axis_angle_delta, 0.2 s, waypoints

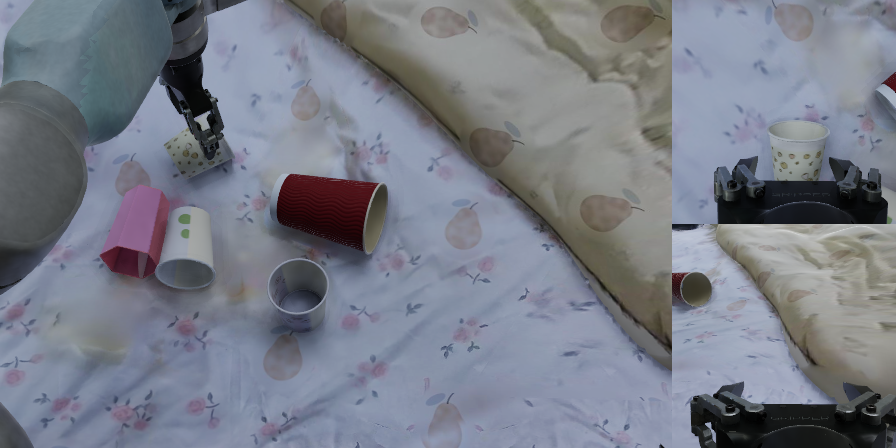R 309 -326 114, 80 22 -56, 29 -96 4, 104. L 680 224 58, 0 3 -100, -84 -54 -1, 78. Camera 124 36 913, 45 1 -89, 2 -100 0

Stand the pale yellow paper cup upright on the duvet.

left position: -0.4 0.0 -2.0; rotation: -0.60 0.79 0.12 0.6; gripper: 7.8
